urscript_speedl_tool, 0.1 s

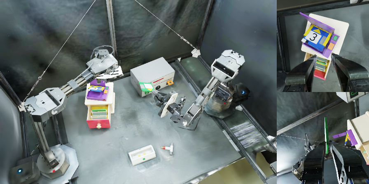R 78 862 654, -62 0 78, -30 92 -24, 5. L -177 838 701, -32 91 28, 91 21 36, 26. Camera 1075, 0 80 61, 100 0 0

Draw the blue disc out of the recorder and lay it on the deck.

speedl(in_tool([0.000, 0.000, 0.000, 0.00, 0.00, 0.00]), a=5) # right
rq_move(255) # right
speedl(in_tool([-0.008, -0.014, 0.014, -0.07, 0.19, 0.70]), a=5) # left
rq_move(141) # left
